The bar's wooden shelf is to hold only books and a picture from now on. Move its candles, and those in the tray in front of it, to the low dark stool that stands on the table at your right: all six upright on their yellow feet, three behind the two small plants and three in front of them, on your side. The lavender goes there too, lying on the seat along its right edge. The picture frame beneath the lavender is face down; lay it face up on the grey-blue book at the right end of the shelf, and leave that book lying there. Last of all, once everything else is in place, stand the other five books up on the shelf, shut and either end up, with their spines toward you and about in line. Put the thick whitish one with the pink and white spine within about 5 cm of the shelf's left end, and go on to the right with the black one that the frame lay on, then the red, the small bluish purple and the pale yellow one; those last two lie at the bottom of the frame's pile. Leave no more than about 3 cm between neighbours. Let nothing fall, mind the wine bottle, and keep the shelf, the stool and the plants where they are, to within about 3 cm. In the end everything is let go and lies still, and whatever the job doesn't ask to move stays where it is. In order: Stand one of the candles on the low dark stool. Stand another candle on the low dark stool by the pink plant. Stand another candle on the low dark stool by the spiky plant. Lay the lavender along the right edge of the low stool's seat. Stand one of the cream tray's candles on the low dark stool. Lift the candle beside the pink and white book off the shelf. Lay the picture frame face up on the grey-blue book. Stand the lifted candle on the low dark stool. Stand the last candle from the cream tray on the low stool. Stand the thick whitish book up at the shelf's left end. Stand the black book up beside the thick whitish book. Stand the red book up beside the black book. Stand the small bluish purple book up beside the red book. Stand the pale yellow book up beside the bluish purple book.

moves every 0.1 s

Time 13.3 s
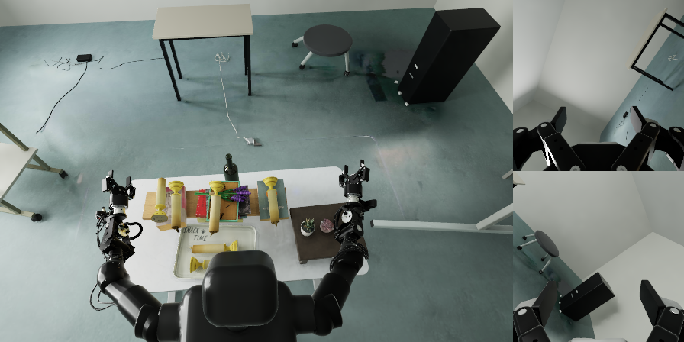C558 R612768430519488597555419479088e580758312 L350770419486487598458411482088e378754300

R489501501497495494480
R478502501494490489480
R465503499491485482487
R456504498489481476500
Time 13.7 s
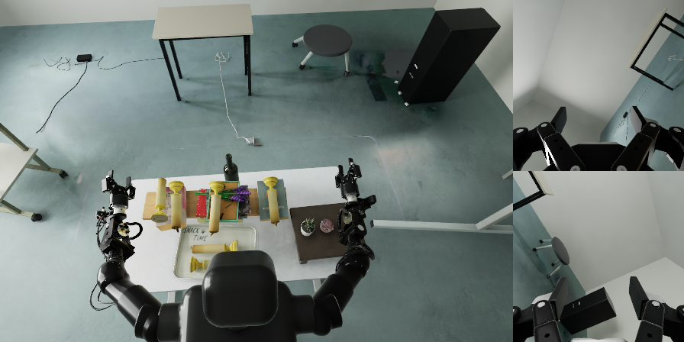C558 R598770430499496600540408497069e585755309 L350770419486487598458411482088e378754300

R451505495489479473500
R449503493489479472500
R447503489489479472500
R447502487490479472500
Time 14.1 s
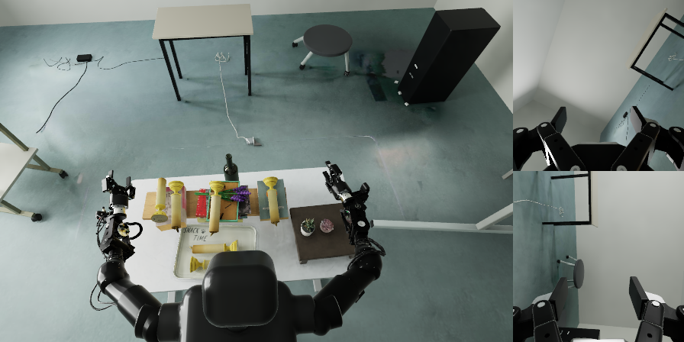C558 R574775426471519594497402519069e592746306 L350770419486487598458411482088e378754300

R447504483491479471500
R445504481492479471500
R445506478493479471500
R445507476494479471500
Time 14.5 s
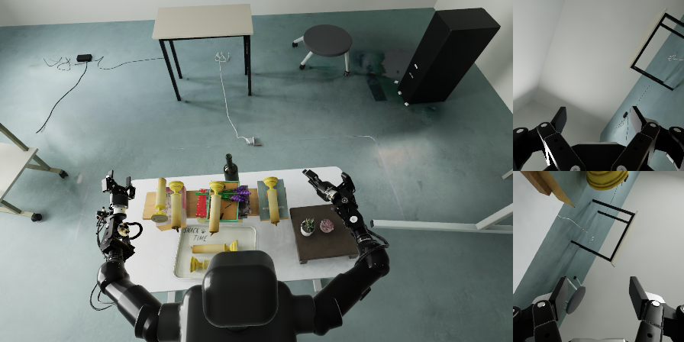C558 R551781416459547578449417522069e593736307 L350770419486487598458411482088e378754300

R446509473495480471500
R445510471496480471500
R449512471497480473500
R450514472498481475500
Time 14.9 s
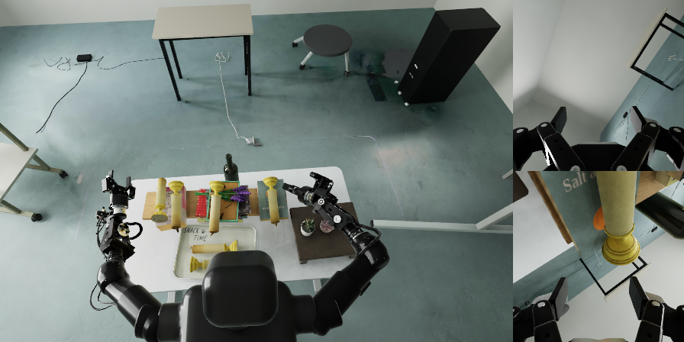C558 R532789403464568564415448508069e590730311 L350770419486487598458411482088e378754300

R459516478499485480500
R465516484499488485500
R478514492499493491500
R483511496500495496500
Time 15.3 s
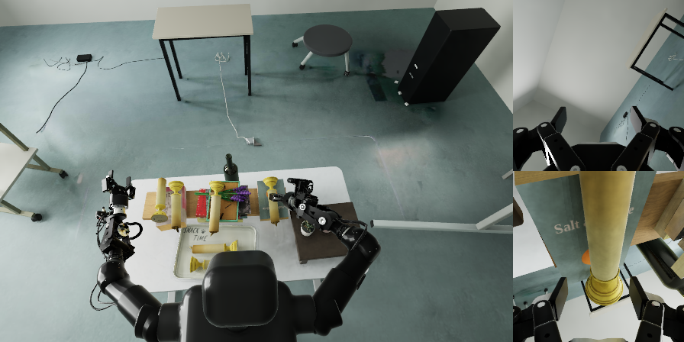C558 R521795397469575559407465495069e585730316 L350770419486487598458411482088e378754300

R493506499500498498500e494495505
R497503499e497494503
R499497502
R499498501
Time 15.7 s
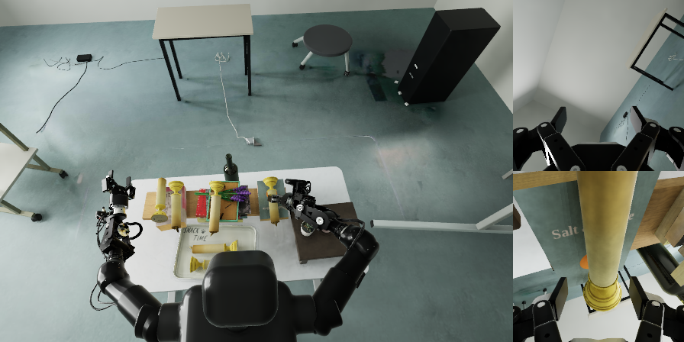C558 R520797397469575558406466495069e584729318 L350770419486487598458411482088e378754300

R499499500
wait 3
R494508501
R489516503
R489522504
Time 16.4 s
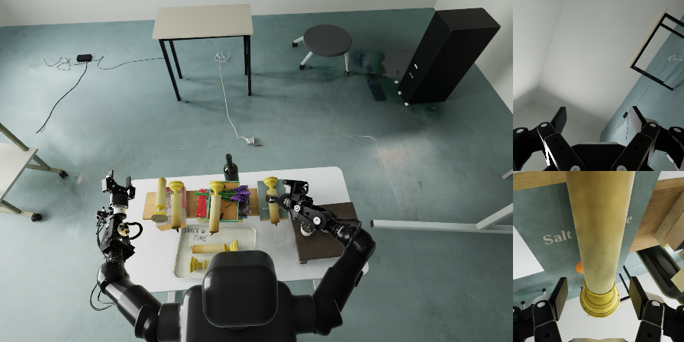C558 R517800398469575559406466495069e582731319 L350770419486487598458411482088e378754300

R491522505
R494517504
R495513503
R498507502500499500460e495498504
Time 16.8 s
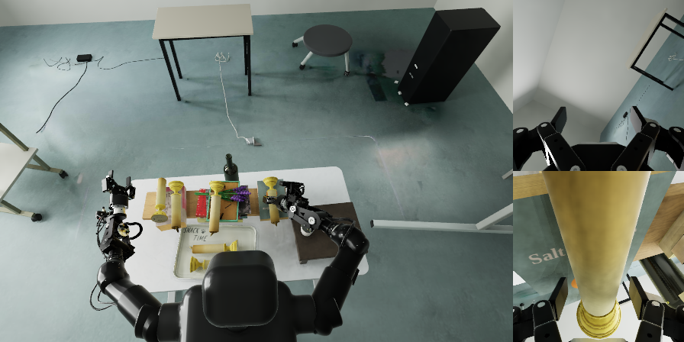C558 R515806400469575558406466494062e579734321 L350770419486487598458411482088e378754300

R500504500500499500460e498495502
R501499501500500500460
R501499501500501500460
R501499501500500500460
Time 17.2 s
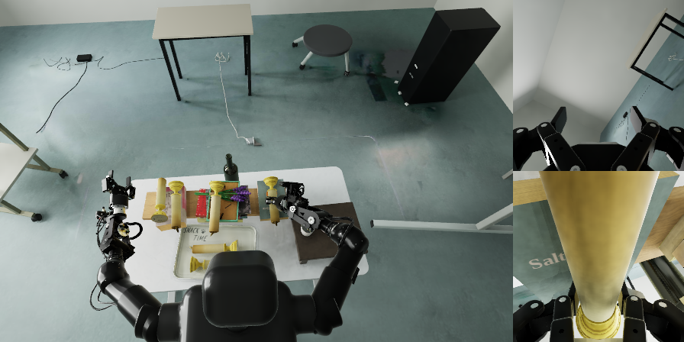C558 R515807400468575558406465494041e578733322 L350770419486487598458411482088e378754300

R500499501500500500460
R501500501
R500500500
hold
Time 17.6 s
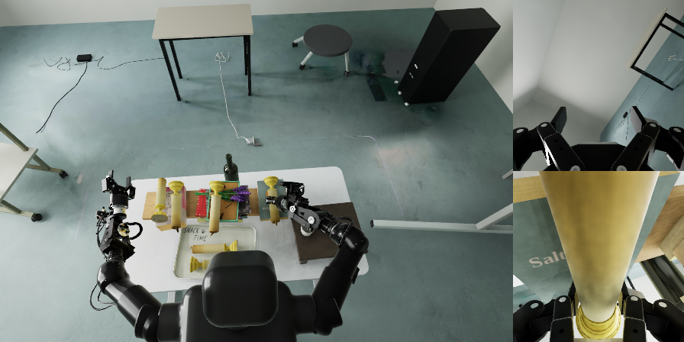C558 R515806400469575558406465494041e578732322 L350770419486487598458411482088e378754300

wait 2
R500489500
R499478500
R508469501499505506490
R518468500497511512490
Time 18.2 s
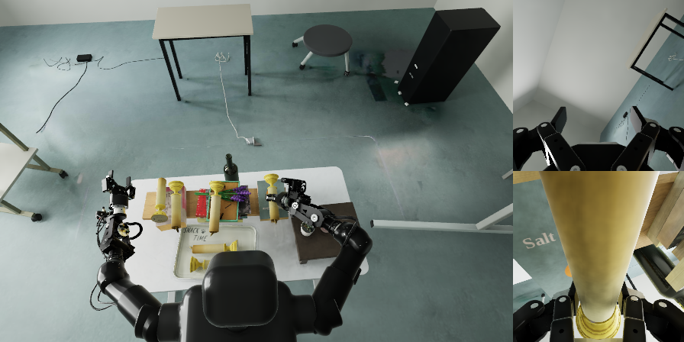C558 R515798399466575557409459499041e581729320 L350770419486487598458411482088e378754300

R533473500494518518490
R539475500491523524490
R544481498490525526490e526492472
R545483498491525525490e524493472
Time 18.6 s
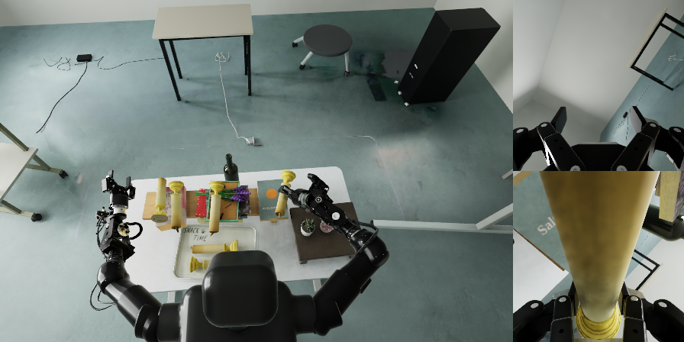C558 R529787399459570559433433532041e591727311 L350770419486487598458411482088e378754300

R545485498491525525490
R543486498491525526490
R544492497491525525490
R543494498491525525490
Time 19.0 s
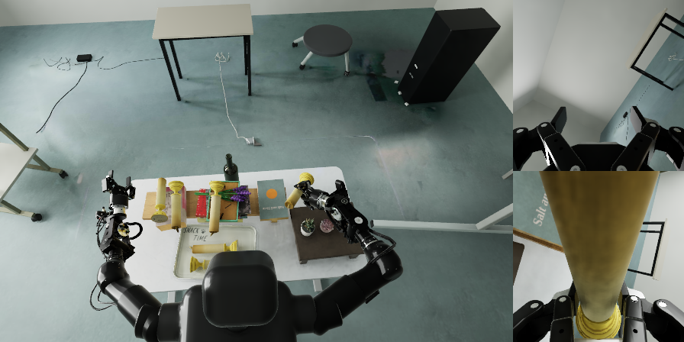C558 R544780400455561565479422559041e598726300 L350770419486487598458411482088e378754300

R543498497491526525490
R542500496491526525490
R540503493490525525490
R539504492490524525490
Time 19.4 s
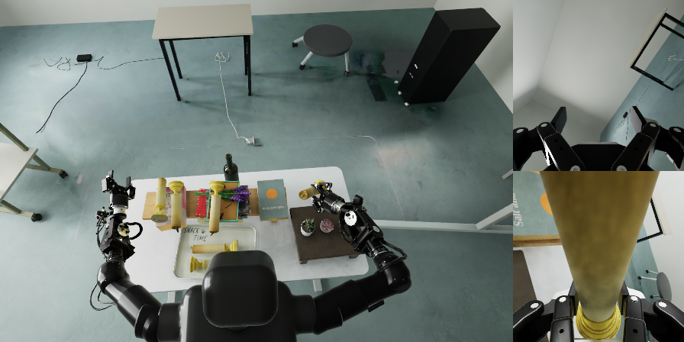C558 R561779399458555572531434568041e602727292 L350770419486487598458411482088e378754300

R538505491491524525490
R538505490490525525490
R537506487489525525490
R537505487490525525490
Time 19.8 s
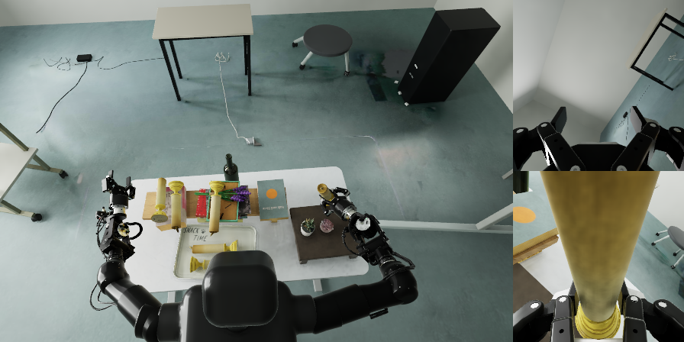C558 R576781396465551579575465556041e604726285 L350770419486487598458411482088e378754300

R535507487491523523490
R532507487491521521490
R525509489492517517490
R521509492494514513490
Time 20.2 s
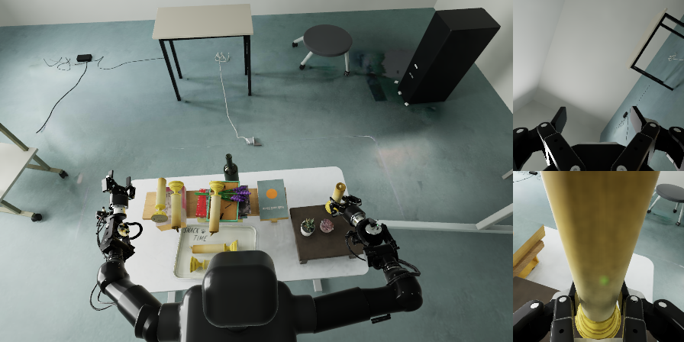C558 R588784392472551581594496535041e605724281 L350770419486487598458411482088e378754300

R514510494496509509490
R510510496498506506490
R506507498499503503490
R502504499
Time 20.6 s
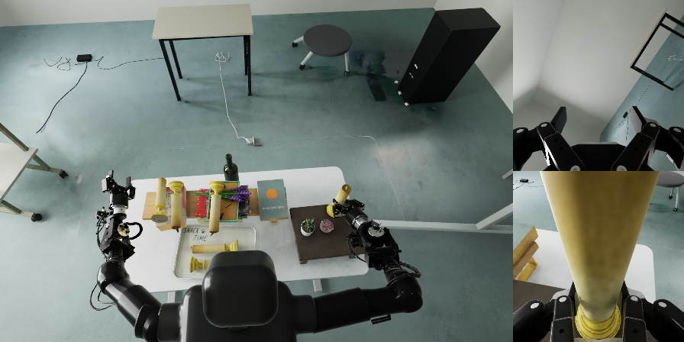C558 R591787391474552582596504528041e605725280 L350770419486487598458411482088e378754300

hold
hold
R501508501
R501515502501500499490
R500517501
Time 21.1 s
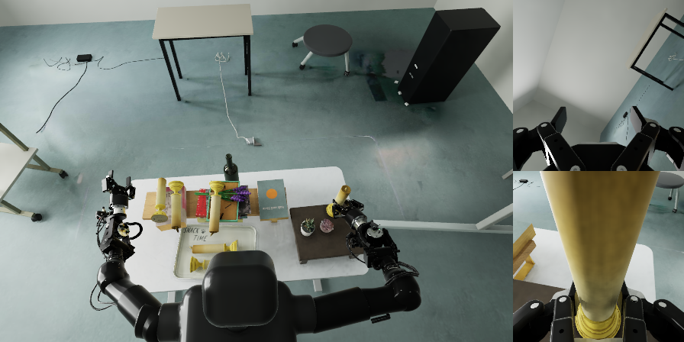C558 R591790391474551582596503528041e605726281 L350770419486487598458411482088e378754300

R500515500
R501508500500500500522
R501503499499500500522
R501501499499500500519
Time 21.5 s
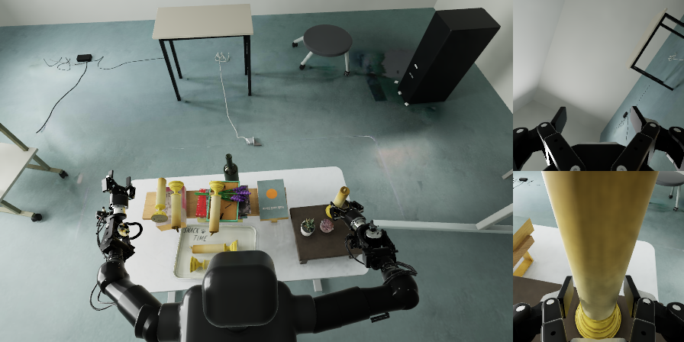C558 R591793391474552582596503528059e605728282 L350770419486487598458411482088e378754300

R500500500500500500505
hold
hold
hold
hold
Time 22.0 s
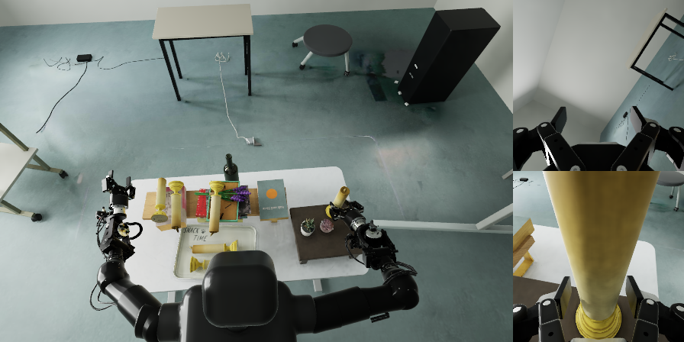C558 R591793391474552582596503528062e605727282 L350770419486487598458411482088e379753301

R503497488 L511503509498501508481
R506494476 L521505518495501515481
R508493467 L538506527493504524487
R506490464500499499500 L548505531493506532500
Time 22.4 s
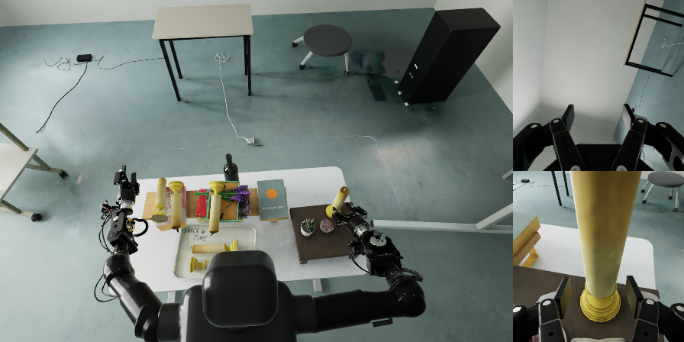C558 R593790382473551582596503529062e606721276 L360774427492494599485401492069e383752306

R488481465502491495506 L550503527494508534500
R471473467505485492506 L550502521494511534500
R454471481508480490500 L544503514494513534500
R446476493509477489500 L541503509495515534500
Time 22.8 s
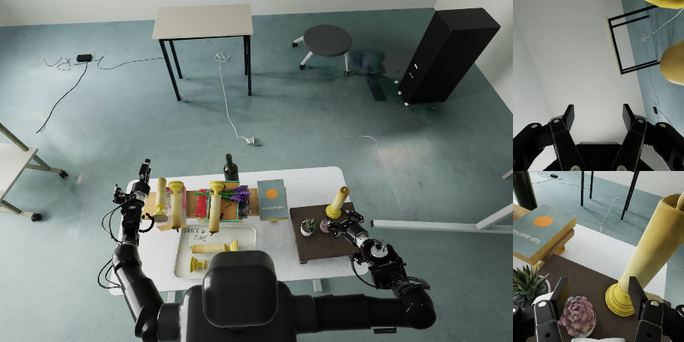C558 R578780372460548578586489550068e604713270 L380777434510505599535406501069e388749313

R439480506511475489500 L537503503495517533500
R436487510511475488500 L533503500494518532500
R433493511511476488500 L528502495493520531500
R431494511512476488500 L526500491492522530500
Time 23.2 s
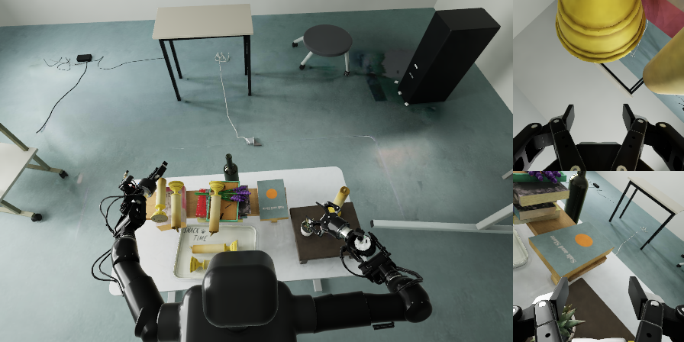C558 R553776375443546568559464573068e605719275 L395782432531527591574433494069e389741316

R430494509512476488500 L522497484489522528500
R430493507513476488500 L520495480487522527500
R429493503514476487500 L518490470484521525500
R429493499515476486500 L519486462481519525500
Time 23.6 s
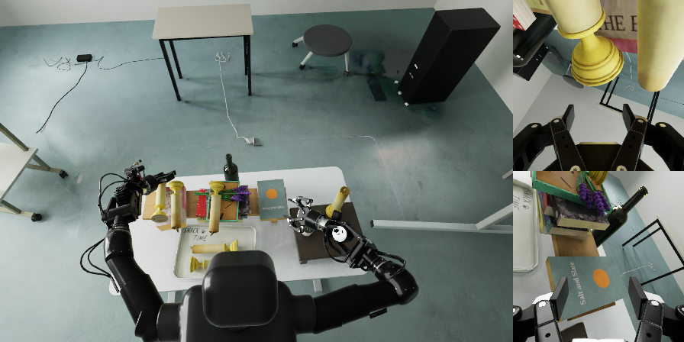C558 R525774376432547557523441577068e603727288 L403784420540562568591462480069e388726317

R428493495516475485500 L519484451479514522500
R429493492517475484500 L521484445479509520500
R429493487519474484500 L519491443479502519500
R430493483520474484500e475509541 L517495446480496519500
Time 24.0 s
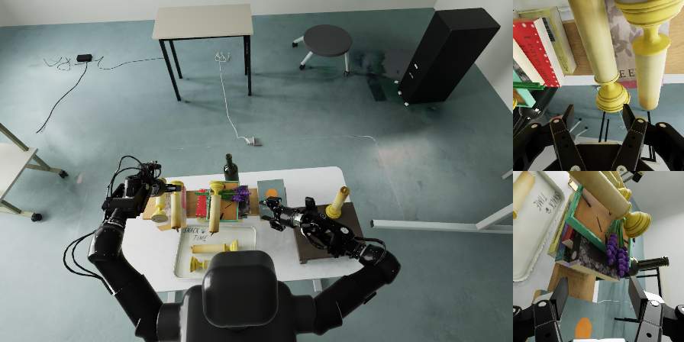C558 R498773372427552545481422559068e596731303 L410781398523589539597483484069e389708313

R432495479521474483500 L512503460483491520500
R433495476522473483500 L508508474486488520500
R439498476521474484500 L505513489490487519500
R445499477520476485500 L501516501495488517500e554495521
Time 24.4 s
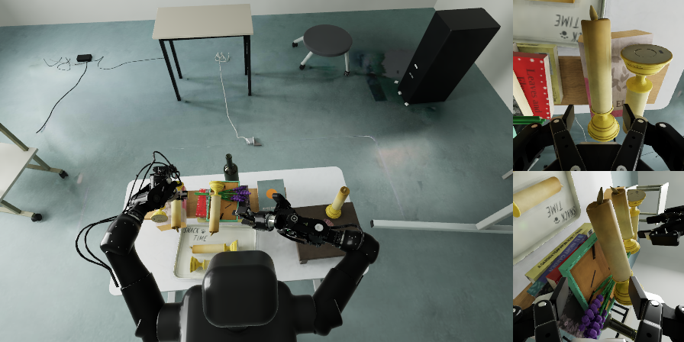C558 R474773362426557536446418520068e583731318 L412786388493597522600506505069e401701318

R455505483517481488500e464483527 L500516505498493511500e542500515
R461508487514484491500e466483522 L501511507499497508500
R474507495509490494500 L501506504500499503500
R481505497504495497500 L500504501
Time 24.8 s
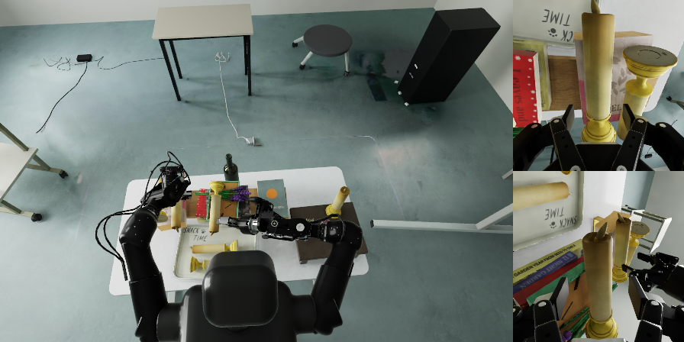C558 R461776357427560532436423496068e572726325 L412790390483597520598515509069e412702322

R491504499502498498500 Le509496500
R497501499 Le509496500
R500500500 L502498501
L502499501
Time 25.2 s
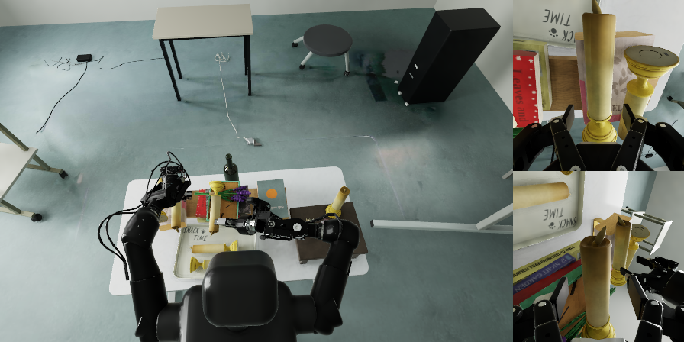C558 R460777357427560532435424494068e570727326 L412790390483596520598515509069e413701322

hold
hold
hold
hold
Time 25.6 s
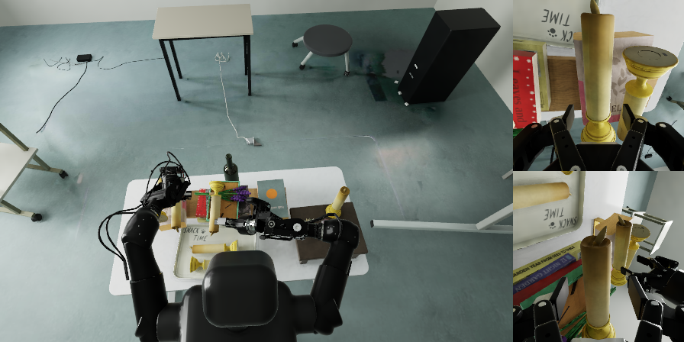C558 R460777357427560532435424494068e570727326 L411790390483597520598515509069e413701322

hold
hold
hold
R492506501 L498509500
R485511502 L496518500
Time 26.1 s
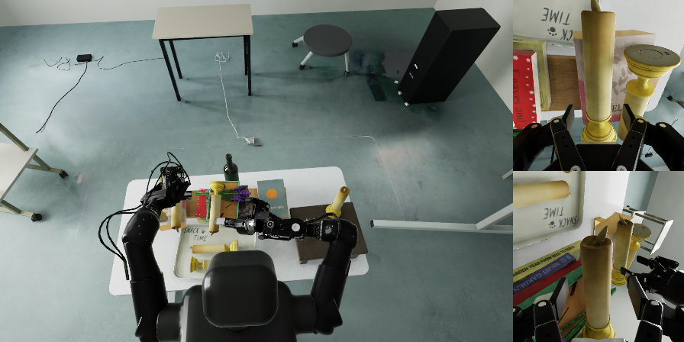C558 R458778358427560532435425494068e568727327 L411792390484596521598515509069e414702322

R481514502 L495524500
R482514503 L495524501e511512507
R486511502e484499506 L496518502e513509506
R489508501e487497504 L499512502
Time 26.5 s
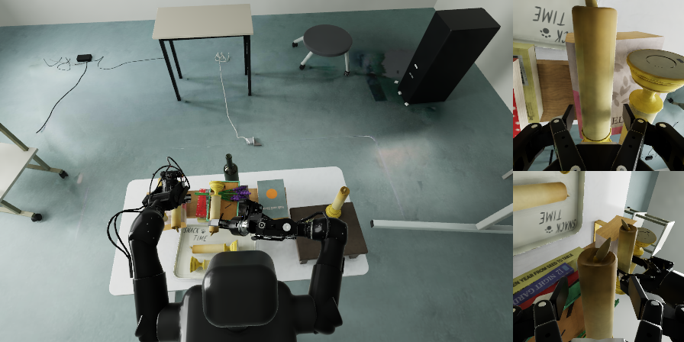C558 R452784359427561532435425494068e562729329 L409800391483597520598515509069e416706324

R494502502500500500460 L501507501500500500460
R497501501500500500460 L498504499499500501460
R499500500500500500460 L499501500500500501460
R500500500500500500461 L499501500500500500460
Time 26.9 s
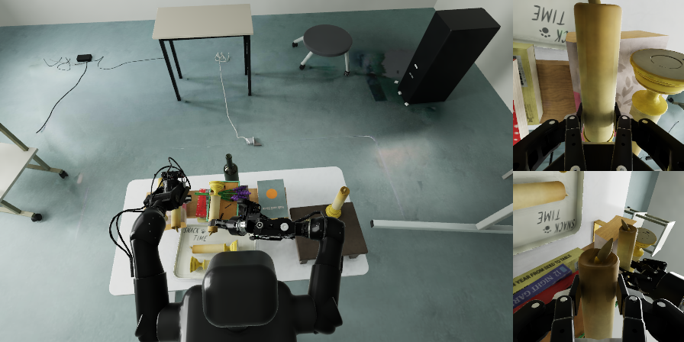C558 R451784359427561532435425494040e560729330 L409801391483596520598515509041e416707325

R500500500500500500461 L499501499500500500461
R500500500500500500461 L500501499500499500461
R500489500
R499479499
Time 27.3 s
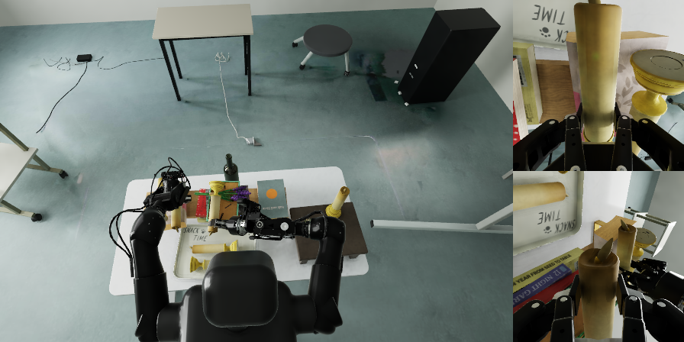C558 R451782359427561532434425494040e561728329 L409801391483596520598515510041e416706324

R503468505500504506490 L500489500
R508465511499508512490 L500477500
R520466520497516520490 L505463504503497494490
R528469525495521526490e536518484 L510457506506493489490
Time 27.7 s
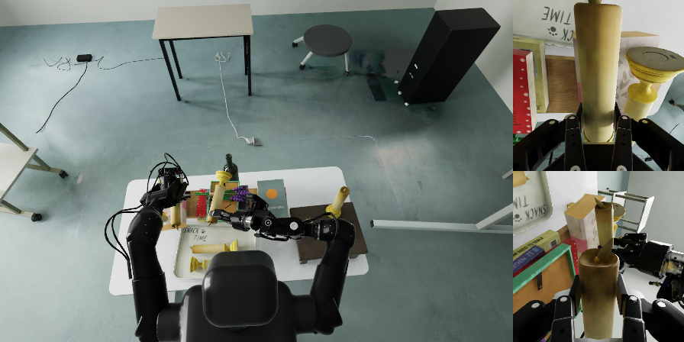C558 R455766365421545542453412505040e569729326 L411791391487597521599510513041e415701322

R537477524493523528490 L525453508509488481490e495470483
R541480523493523528490 L539451510511486475490e495471481
R546486519492523527490 L549458511509487474490
R549489517491523527490 L555468509507488473490
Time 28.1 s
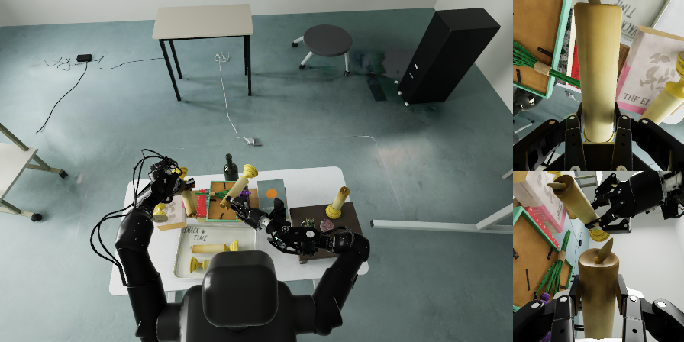C558 R471755375426518565497403524040e582741318 L429775395516593534591473530041e413692316

R551494514489522527490 L559478506504489474490
R553498512488522528490 L560482504501489474490
R558501511488522528490 L561484501498489476490
R560504510487521527490 L560485499497489477490
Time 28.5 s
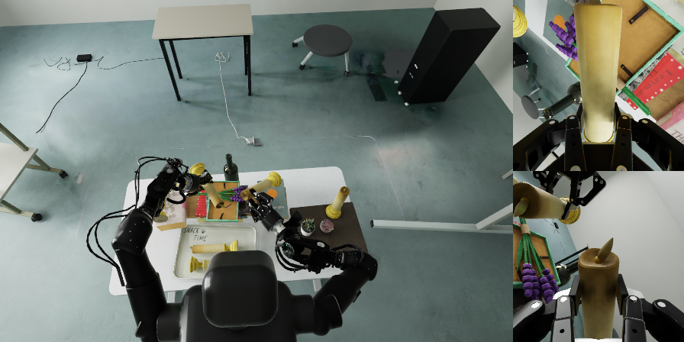C558 R495752382446503584545416532040e589754305 L454766398543581541568442544041e413691315

R563505510486520526490 L562484496495490477490
R562505509487519525490 L561482494493490477490
R563506508488517523490 L560481492490491479490e513501503
R562507507488516522490 L560481489489491479490e514501503
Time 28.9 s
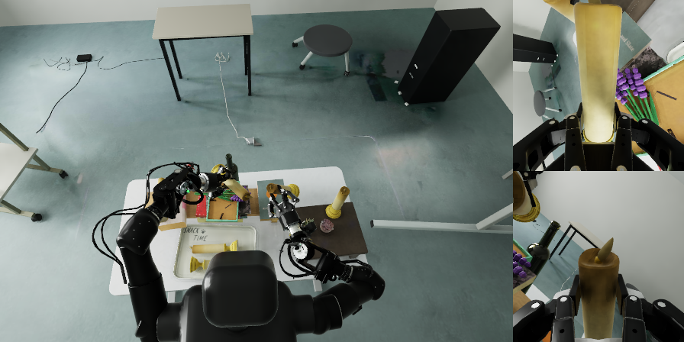C558 R521753387468505595579446530040e593760292 L479758396562567541538429560041e416692317

R563507506489515521490e506511466 L561480488488491480490
R562507504490514521490e504511465 L561481486486492480490
R563513501490513520490 L561486486483493481490
R562514499491512519490 L561491485481492481490
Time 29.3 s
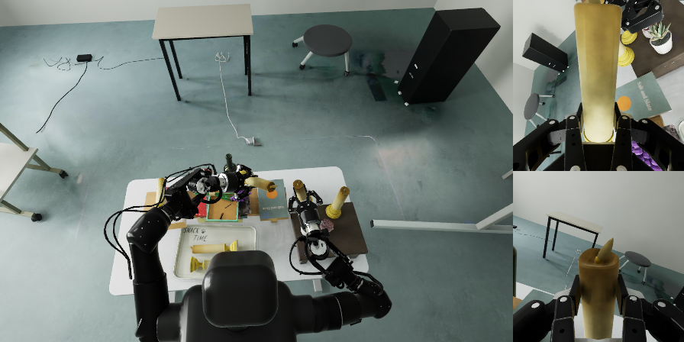C558 R547755390484512598595477519040e596763280 L504750392575554537507437577041e422696320

R560516498492512517490 L559504486479492481490
R556516496493511516490e500503471 L555515486477493482490e516535518
R545517495495508513490e497506476 L542522488480494485490e511536517
R536519495496507511490 L532522490482494487490
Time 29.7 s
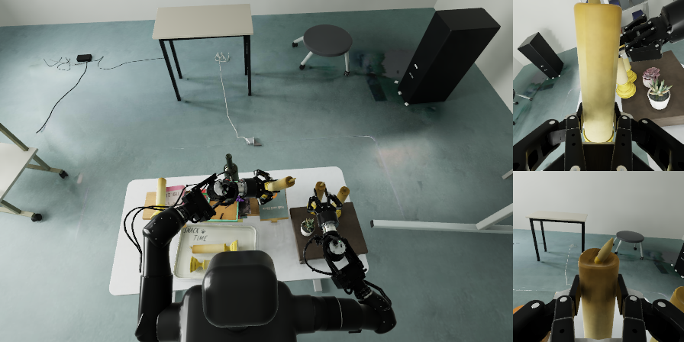C558 R568761389494518598600499507040e597763270 L524755388584544532485462592041e427706325

R522517497497504507490 L516516492487496491490
R514512498498503504490 L507508492492498494490
R507506499 L501501496496499497490
R503502499 L500498499
